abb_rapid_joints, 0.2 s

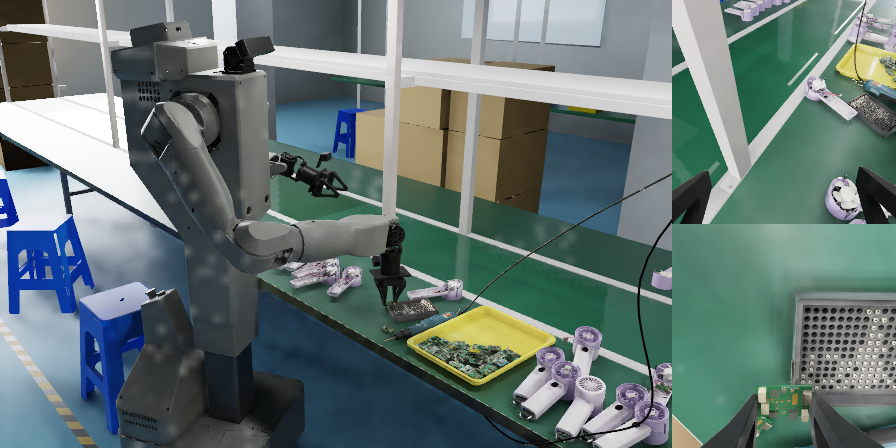R joints -53 -29 77 86 29 -20 82, 562 -29 60, 0 0 -100, 82 58 0, 31. L joints -55 1 16 -153 12 30 7, 298 283 270, 94 0 -35, 1 -100 3, 89. Camera 973 -1587 879, -33 88 -34, 94 35 0
T_ROB_R: MoveAbsJ [-53.1,-29.3,76.6,86.2,29.0,-20.2,81.8], vmax, fine, tool0;
T_ROB_R: g_MoveTo 30.9;
T_ROB_L: MoveAbsJ [-54.8,1.0,15.6,-153.1,12.5,29.9,6.5], vmax, fine, tool0;
T_ROB_L: g_MoveTo 89.1;

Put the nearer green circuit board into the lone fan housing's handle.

T_ROB_R: MoveAbsJ [-55.8,-21.6,77.4,78.3,28.7,-20.6,82.0], vmax, fine, tool0;
T_ROB_R: g_MoveTo 25.3;
